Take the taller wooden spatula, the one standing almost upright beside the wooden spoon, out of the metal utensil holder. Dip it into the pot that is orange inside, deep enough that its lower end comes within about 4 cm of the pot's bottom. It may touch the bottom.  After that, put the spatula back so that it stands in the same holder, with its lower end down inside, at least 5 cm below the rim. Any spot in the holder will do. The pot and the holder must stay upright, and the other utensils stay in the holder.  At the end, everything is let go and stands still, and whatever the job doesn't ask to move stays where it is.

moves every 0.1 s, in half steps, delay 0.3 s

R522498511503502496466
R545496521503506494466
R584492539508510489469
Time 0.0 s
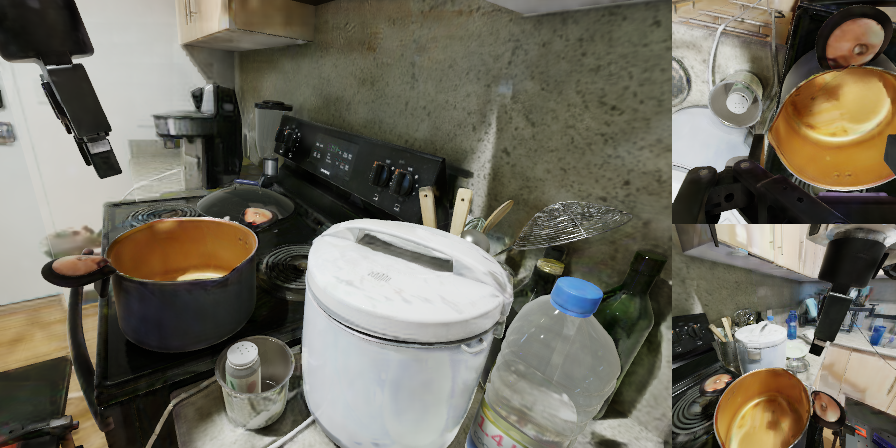C523 R437531344520598507434508574087e331479263

R618490553510514485480
R643486560511518483490
R656484565510518481500
R662484566509520479500
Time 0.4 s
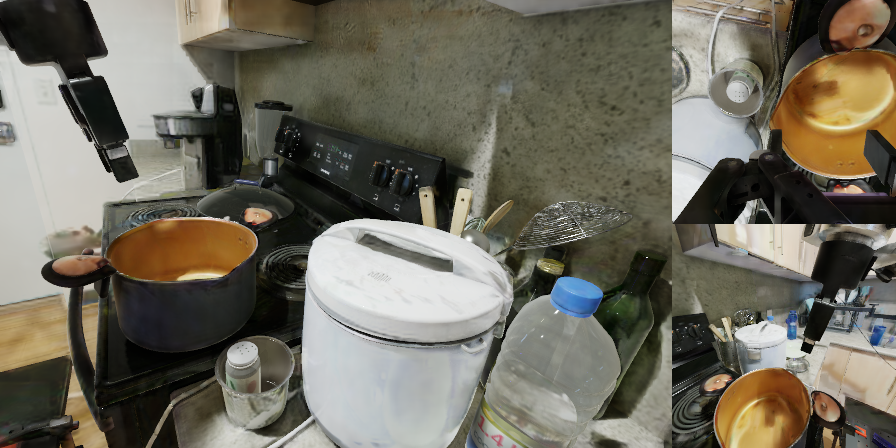C523 R442531347523597510435507576059e333477265

R661482569509520479500
R661484569509520479500
R661486569511520478500
R664490567511520478500
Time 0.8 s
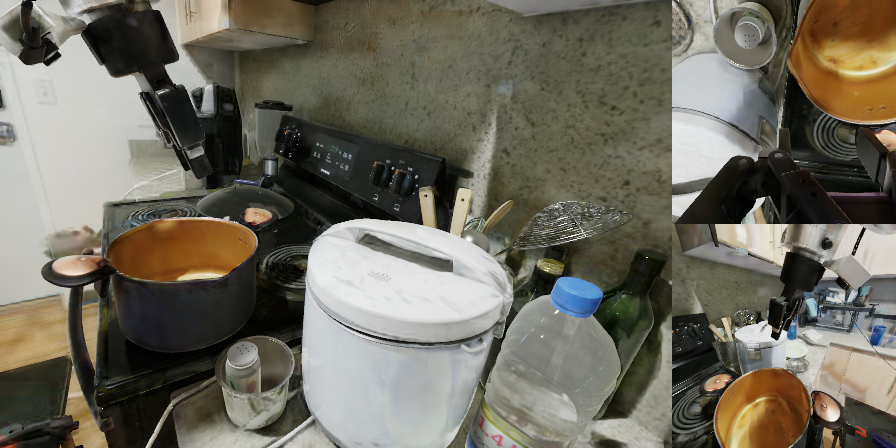C523 R462530356533593515443507582054e343469274

R665494564513520477500
R666500562513520477500
R667502559513520477500
R668508556515520476500
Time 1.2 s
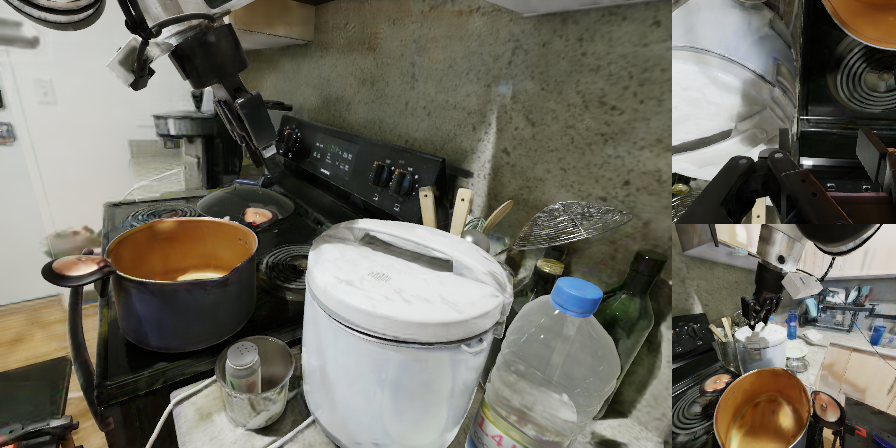C523 R483529364544588518451507587054e357463285

R669510555515520476500
R667512555516518475500
R664514554517518477500
R649512550516516478500
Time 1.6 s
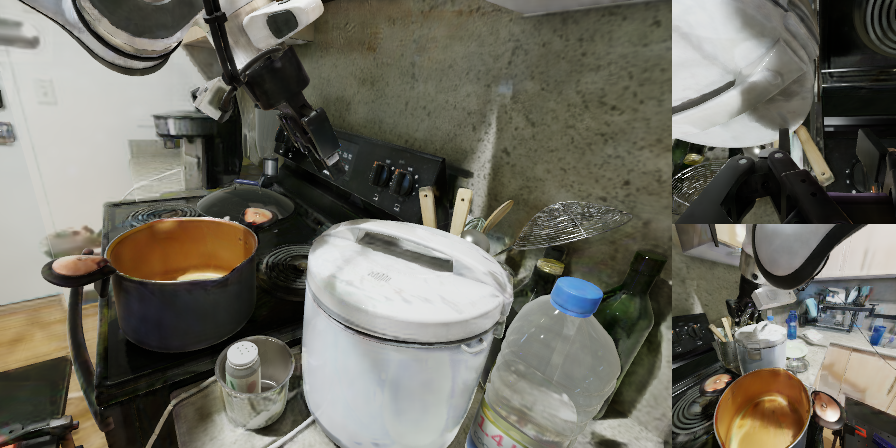C523 R505531371555581518461506592054e373461295

R634508545515514481500
R606500539512510485500
R585494532511508487500
R557488522507506492500
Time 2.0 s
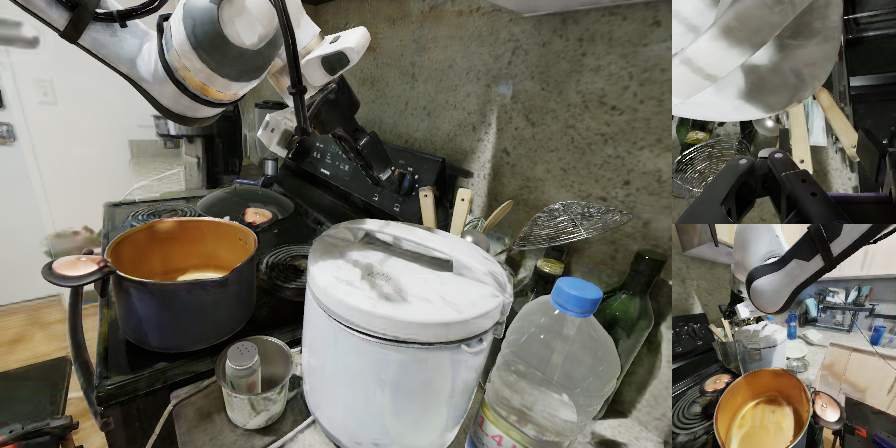C523 R526535377565574518470503595054e390463301

R539484513505504493500
R524484508503502494500
R518484504
R514486501
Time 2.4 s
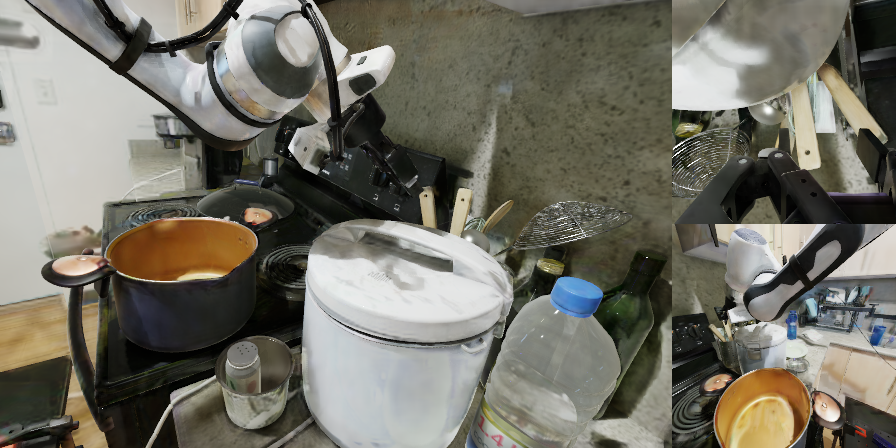C523 R536537381569570518474500597054e400467304

R514486501
R513490502
R508494503
R504498503
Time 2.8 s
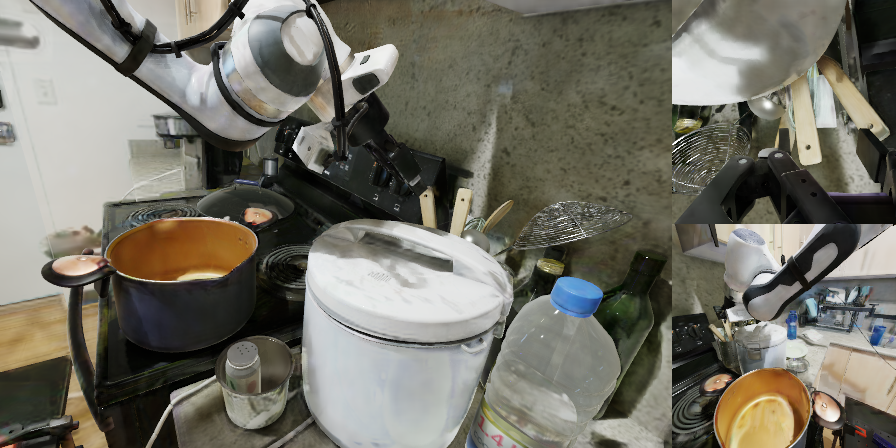C523 R537536381570569518475500597054e401467305

hold
hold
hold
hold
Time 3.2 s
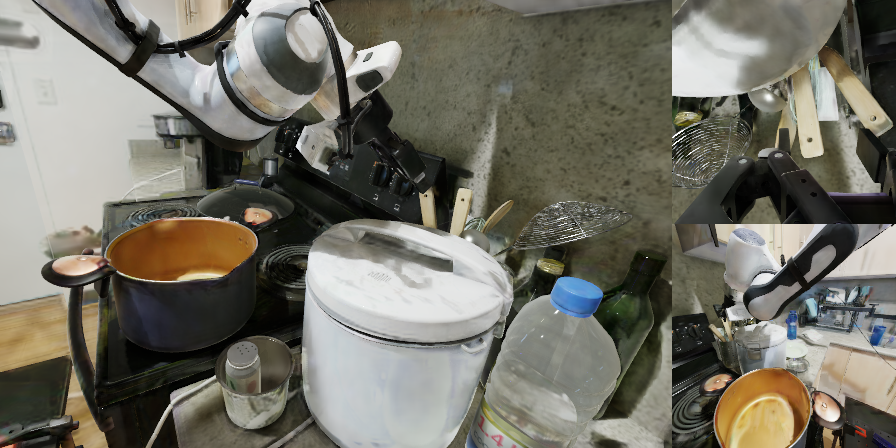C523 R539535381571568518475500597054e402467305

R519504501496486500494
R538506503493474499494
R561512504490462498495
R576516503488454499500
R579518508487450498500
R577516514487450498500
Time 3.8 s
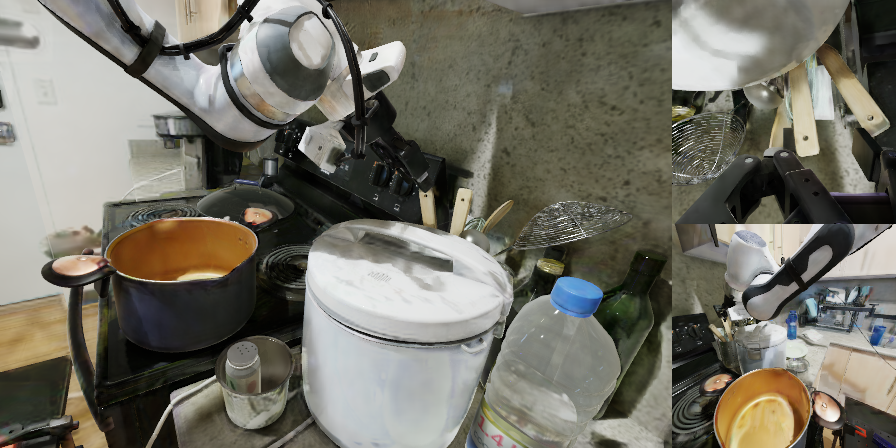C523 R541535382570568522469502595048e404468305

R571514524493462499500
R565514529497474499500
R558518537500486500500
R548520540499490503500
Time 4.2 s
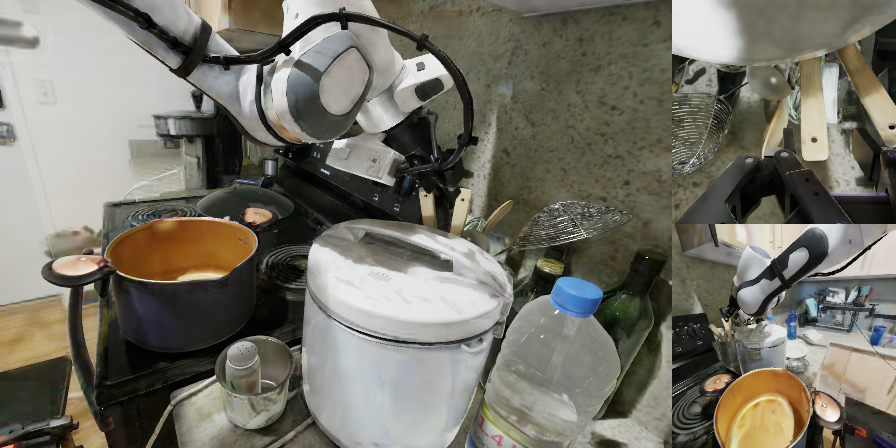C523 R551538381565569532449509586047e413473304

R536516533500492504500
R531514529497494504500
R525512521497496504500
R523512517495496503500
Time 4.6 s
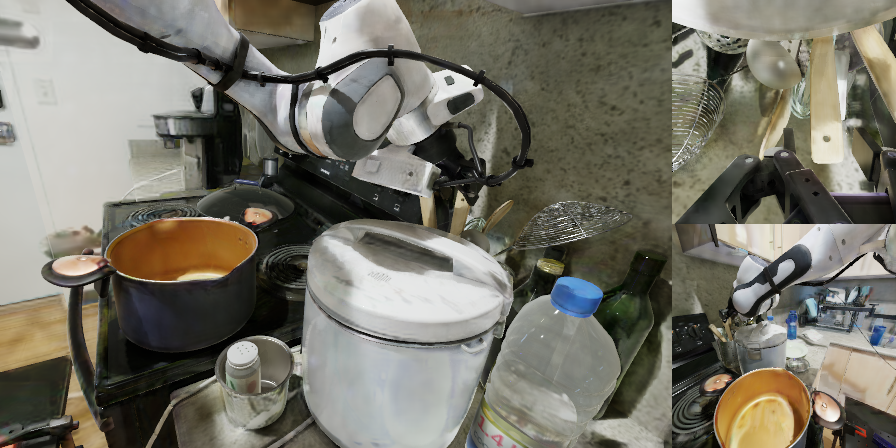C523 R560541385564568536444509582047e422479304

R518512513495496503500
R516512509495498503500
R515512508495498503500
R514512506495498503500
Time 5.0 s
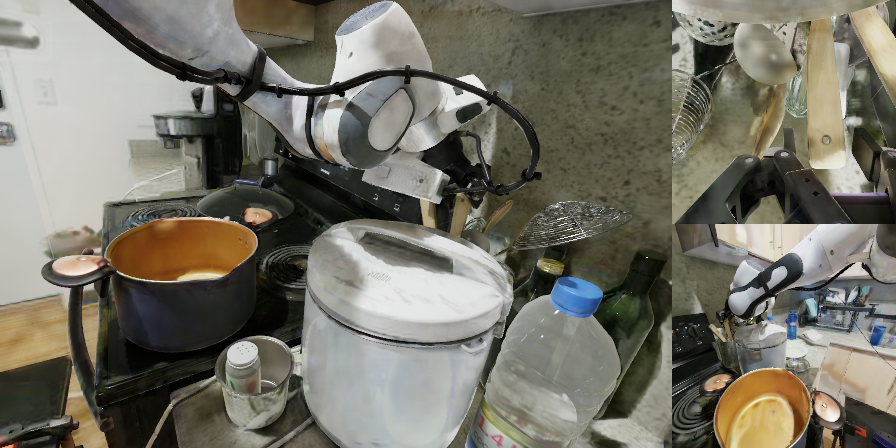C523 R563543389563568538443508582047e426482305

R514510506495498503500
R510508502495498503500
R506504499493498504500
R504502498493498504500
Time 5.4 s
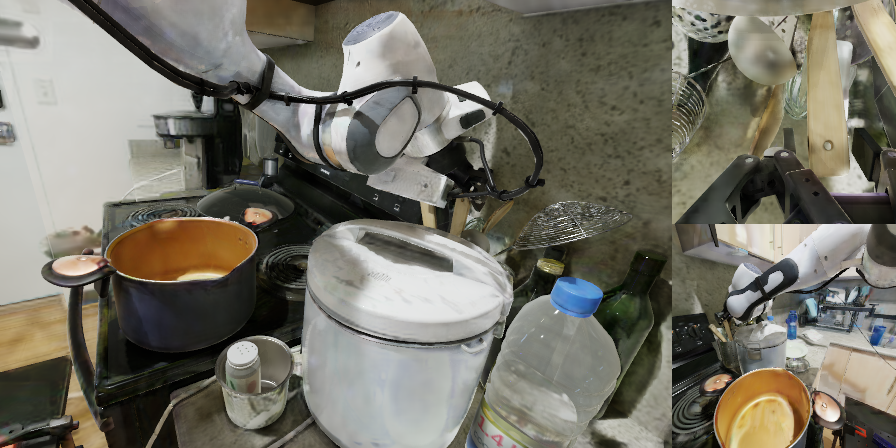C523 R565544390563568538442508581047e428485307

R501500497495498503500
R498498496495498503500
R498500496495498503500
R498500496495498503500
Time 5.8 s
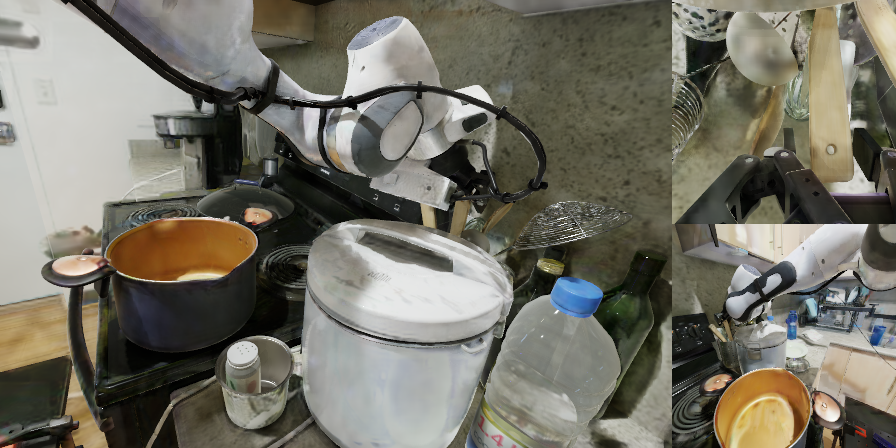C523 R567545391563568538442508581047e429486307

hold
hold
hold
hold
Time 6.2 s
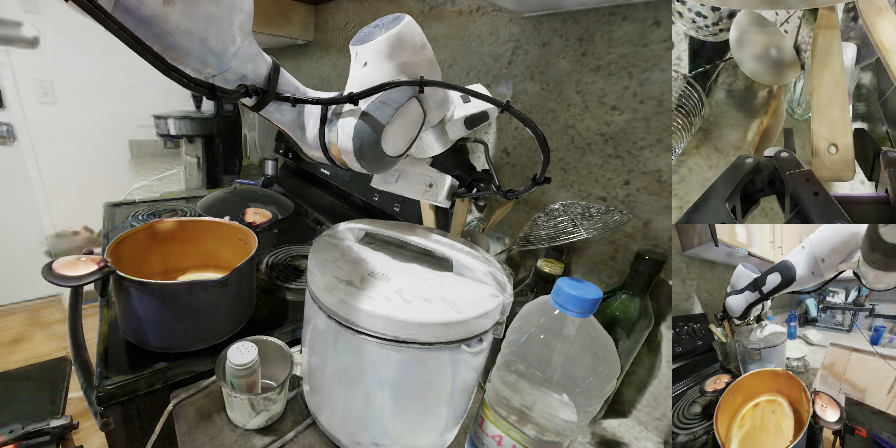C523 R567545391562569537442509581047e429486307

hold
R495496498501500502460
R491490496501500502460
R491490496501500502460
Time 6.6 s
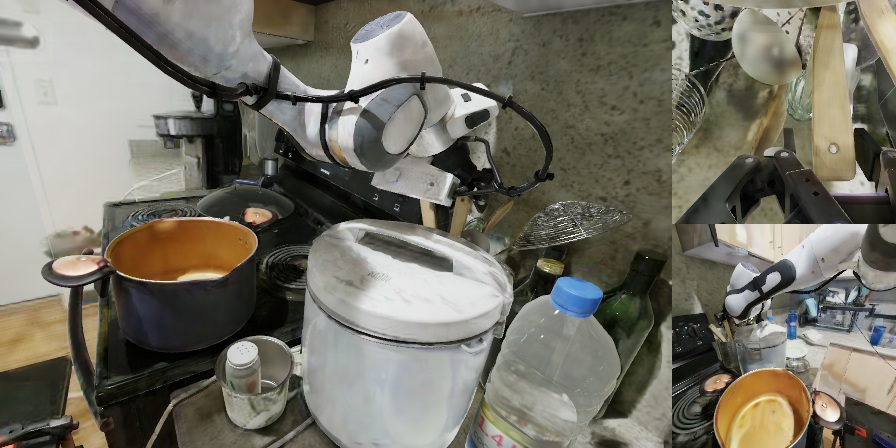C523 R567545391562570536441510580047e429486307

R491492496501500502465
R489492497501500502475
R489492497501500502475
R484476495504502500475
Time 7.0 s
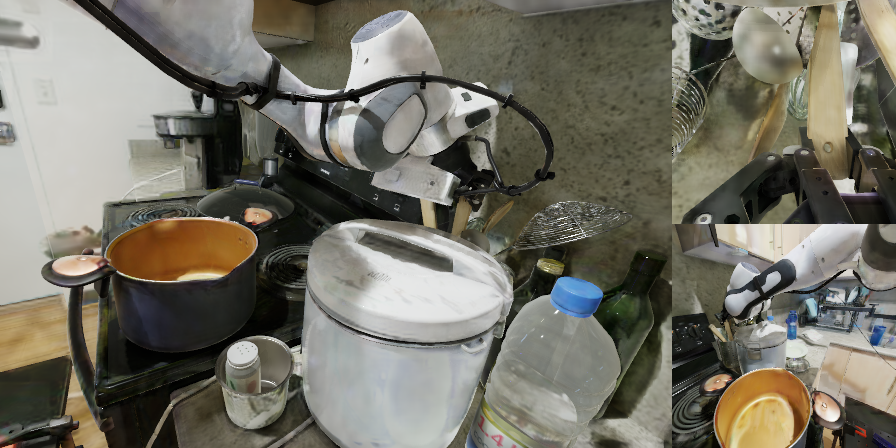C523 R567545391562570536441510580025e429486307

R477460494505502497490
R472444494506502494490
R465438494508502494490
R460438494510502493490
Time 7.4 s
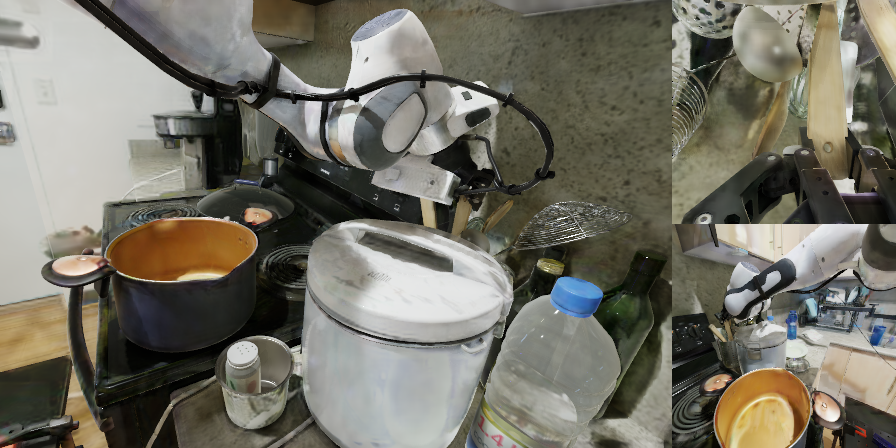C523 R567544391562569536442510581024e429486307

R458442493510502493490
R456442489511504492490
R455442488513504491490
R453438484516506487490
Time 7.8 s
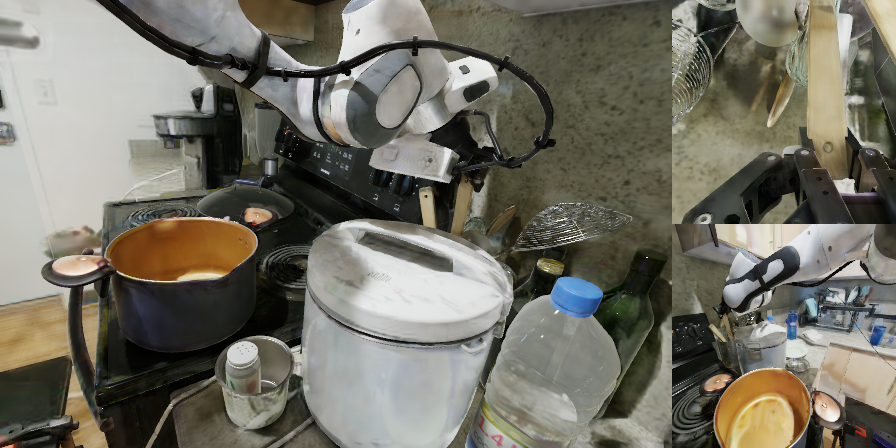C523 R565535391565567537442510581024e425482307

R450436483518506486490
R448436482518508486490
R447436481518508486490
R445432477518510486490
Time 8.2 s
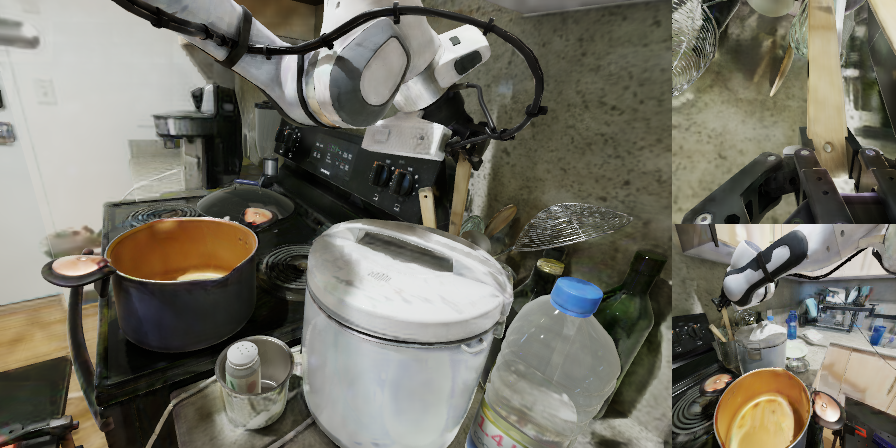C523 R561525390568562539444511582024e420478306

R445430473517510484490
R443428469517510484490
R441426470517510484490
R437424470516510483490
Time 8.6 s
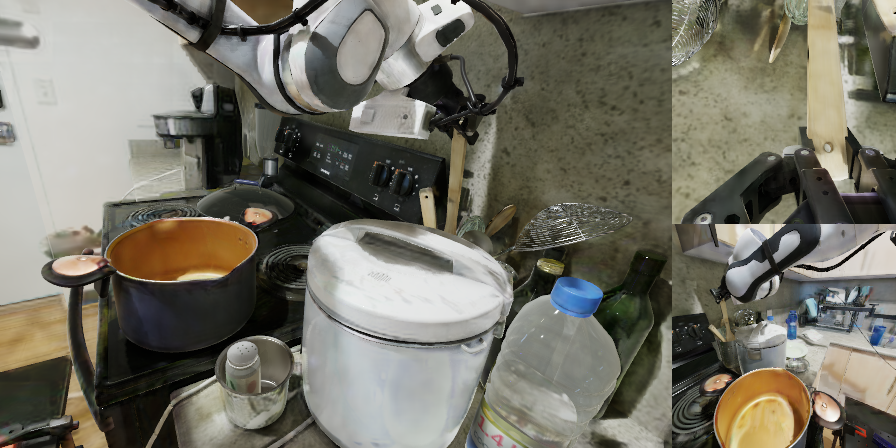C523 R557514389573554541446509584024e413473304

R434422469516508483490
R429424468517506484490
R427426464517506484490
R421426458514504488490
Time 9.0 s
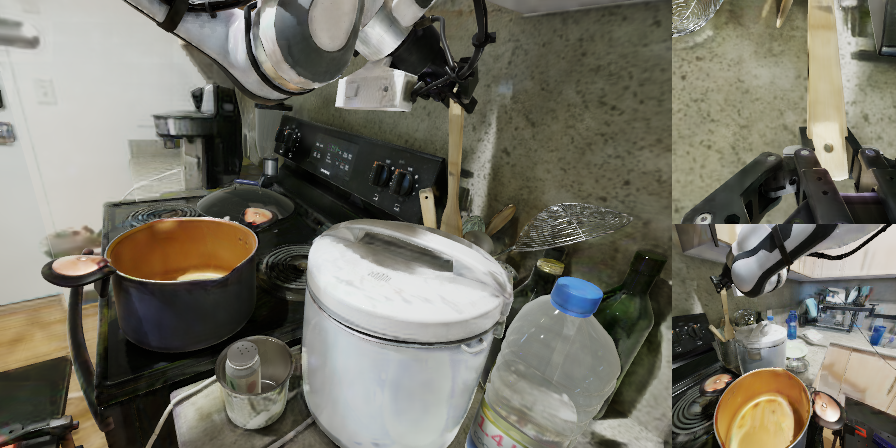C523 R551502386579545541451508587024e405468303

R417428453513502491490
R415436454512500493490
R414440457510496493490
R428458461508498494490
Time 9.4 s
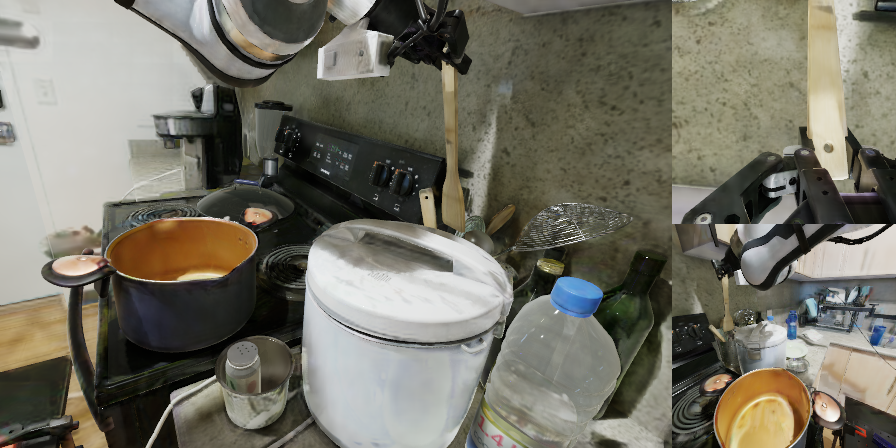C523 R544489381583537541454505589024e395465301

R441472465506498494490
R459492474
R474506484
R482512491
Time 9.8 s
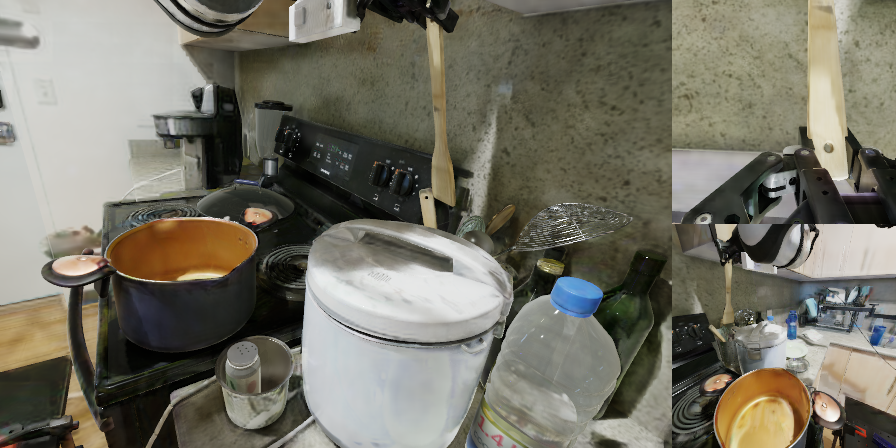C523 R535478376584533543453502588024e384462298

R486512496
R489508497
R489506497
R489502497
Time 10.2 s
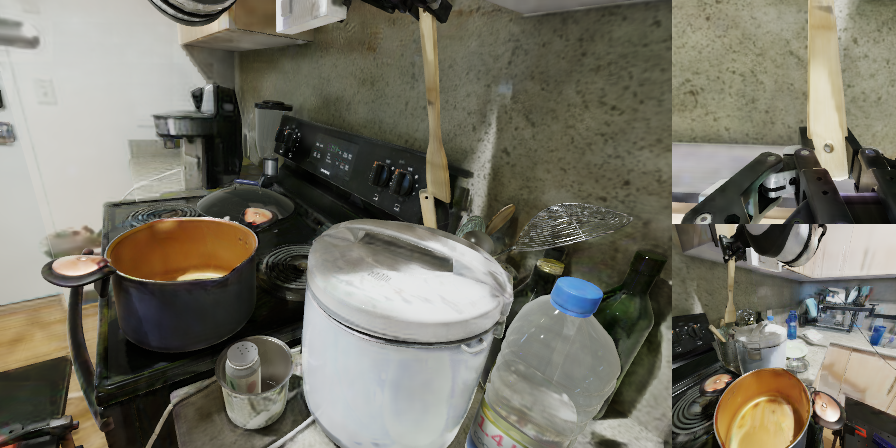C523 R532477374584532544453502588024e381461295

R492502497
R495500498
hold
hold
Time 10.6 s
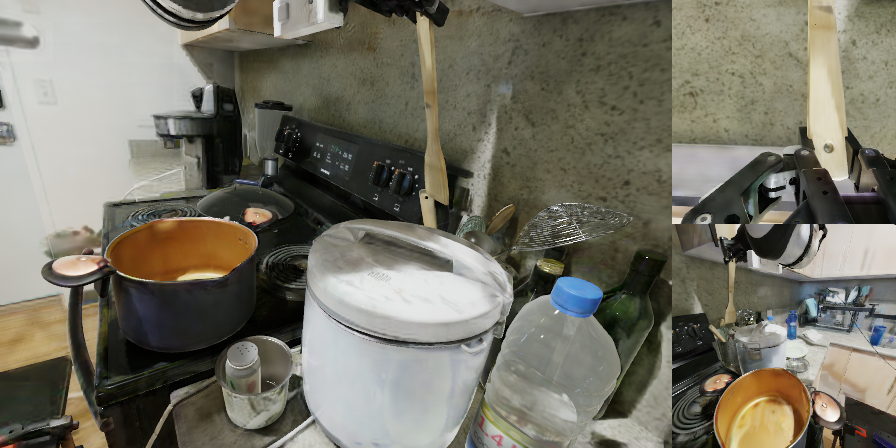C523 R531478374584532544453502588024e380461295

hold
hold
hold
R478496496498498501490
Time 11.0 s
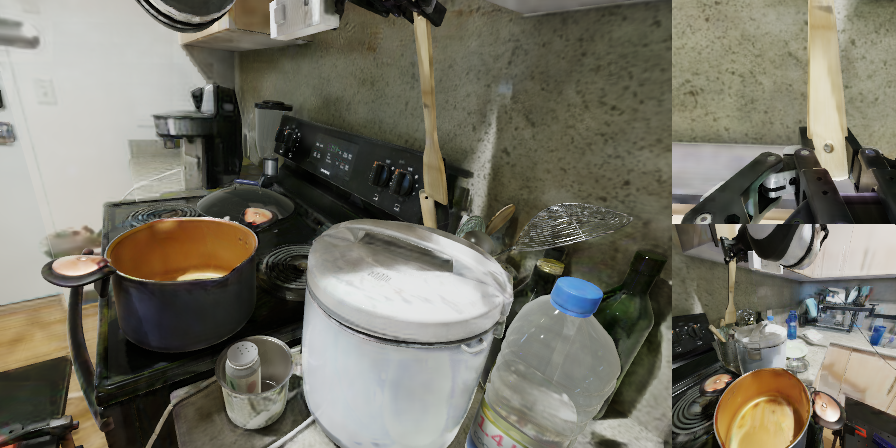C523 R531478374584531544453502588024e379461294

R455494492497496504490
R413490485498494505490
R378490478498492510490
R357496483491490518490
R351502488484488525490
R347504502478484532490
R346506516473482535490
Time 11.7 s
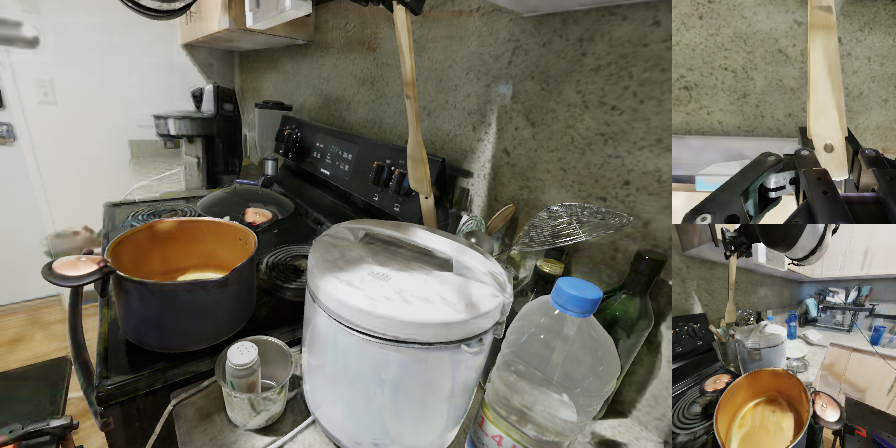C523 R521475373583531547450501587024e372461290

R343508528470480538490
R346508534469480539490
R353506534468480537490
R365504535468480537490
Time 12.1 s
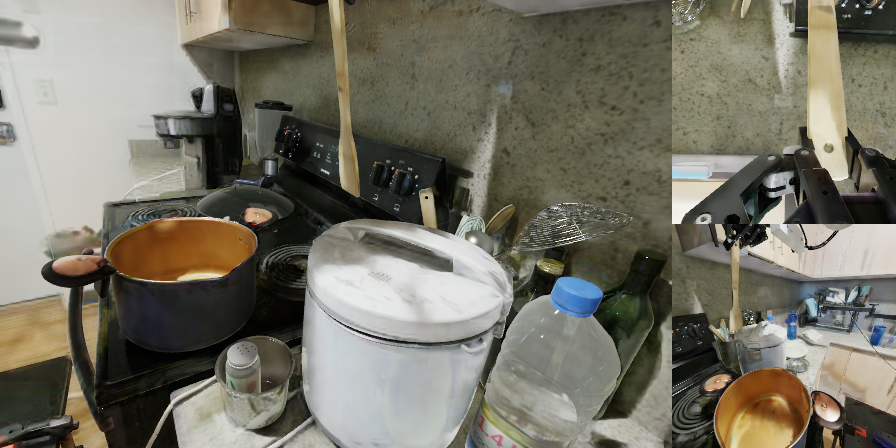C523 R500475374573547550443501582024e358463280

R383516530468482537490
R400528528468482537490
R421548521474488527490
R435562518481494519490
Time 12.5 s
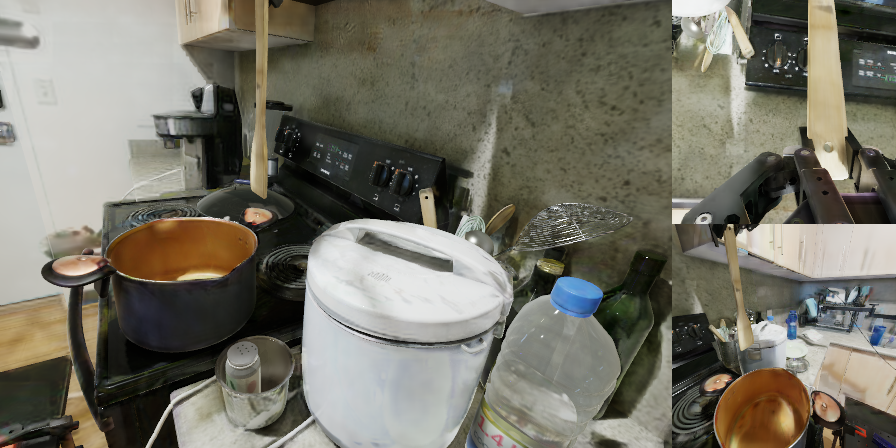C523 R476477379556567549433502575024e351466275

R453582514488498511490
R463600506492502506490
R475612495496504505490
R484614491498506501490
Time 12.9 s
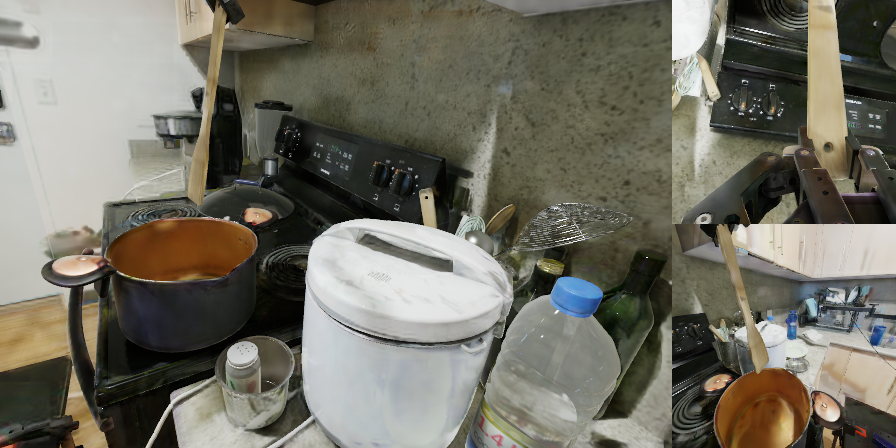C523 R463484383543578545427500569024e350466274

R489614488500506500490
R490612489501506497490
R491612491501506497490
R491610491501506497490
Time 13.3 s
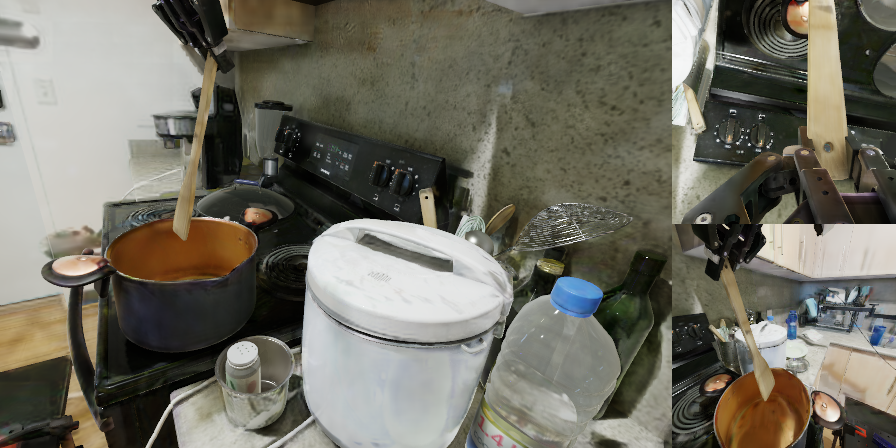C523 R459500384540581543426500567024e349467272

R491604491501506497490
R494596492501506497490
R494574494501506497490
R495556496
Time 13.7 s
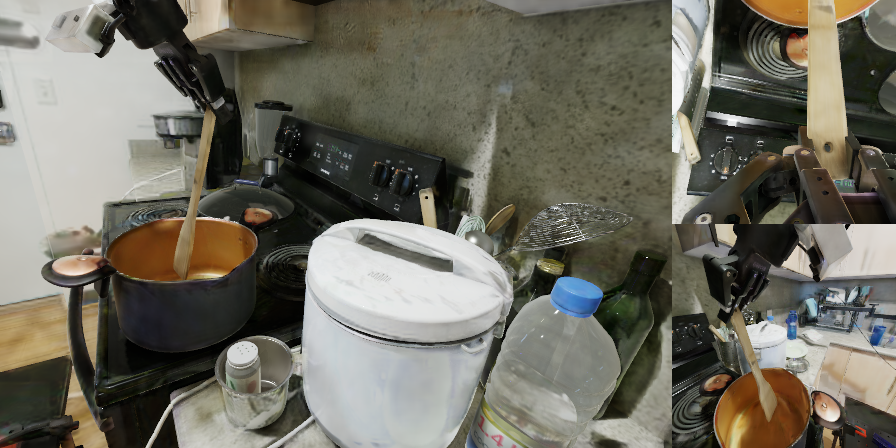C523 R458518383540581543426500568024e348468271

R497528499
R500510500
hold
R502494504
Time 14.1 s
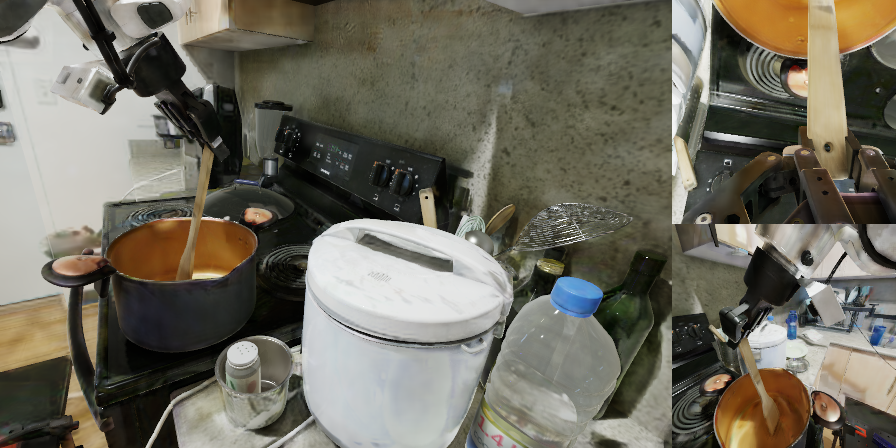C523 R457530382540581543427501568024e347468271

R502494504
R502494504
R501496502
R504496500
R505498497
